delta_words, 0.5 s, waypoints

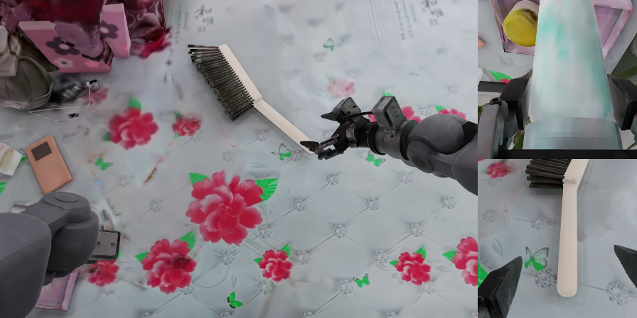R 128 763 434, -60 64 48, 62 0 79, 88. L -412 691 136, -54 84 8, -2 8 -100, 57. Camera 855, -5 90 43, 100 6 0

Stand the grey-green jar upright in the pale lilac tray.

R right 0 open 1 L left 13 down 6 near 17 tipnear 3 cw 3 tipleft 2 close 40
